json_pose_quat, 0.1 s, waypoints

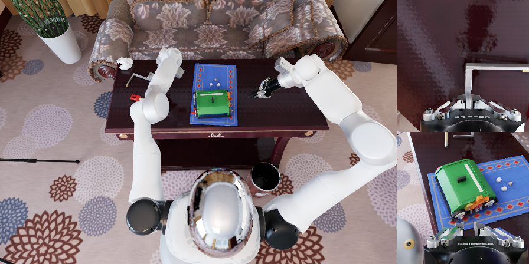R 573 -171 181, 17 53 -83, 96 -28 2, 19. L 763 339 19, 24 45 -86, -94 32 -10, 10. Camera -84 43 1054, 46 2 -89, 6 -100 1
{"right": {"position": [0.573, -0.171, 0.181], "rotation": [0.168, -0.763, -0.578, -0.237], "gripper": 0.019}, "left": {"position": [0.763, 0.339, 0.019], "rotation": [0.238, -0.572, 0.777, 0.113], "gripper": 0.010}}

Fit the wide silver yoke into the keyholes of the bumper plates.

{"right": {"position": [0.572, -0.130, 0.224], "rotation": [0.114, -0.704, -0.660, -0.235], "gripper": 0.029}, "left": {"position": [0.743, 0.308, 0.066], "rotation": [0.240, -0.553, 0.794, 0.080], "gripper": 0.000}}
